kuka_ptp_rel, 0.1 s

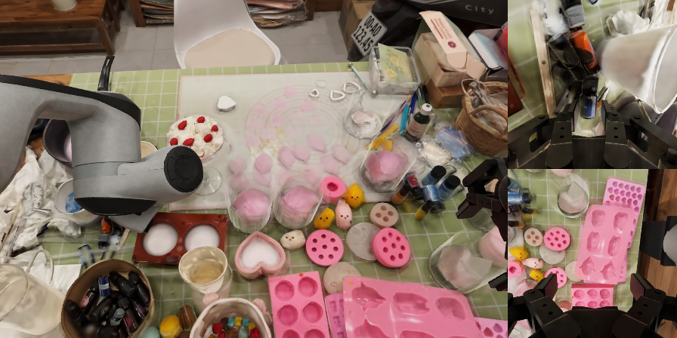R joints 1 -40 1 -154 0 112 45, 322 -296 299, -4 -1 -100, -100 -2 4, 85. L joints 8 33 -22 -121 83 131 77, 583 261 42, 34 55 -76, 25 73 64, 28. Camera 186 0 721, 54 -4 -84, -7 -100 0

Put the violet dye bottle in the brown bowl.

L: PTP_REL {A1 -0.02, A2 0.40, A3 0.29, A4 0.27, A5 0.29, A6 0.18, A7 -0.08}
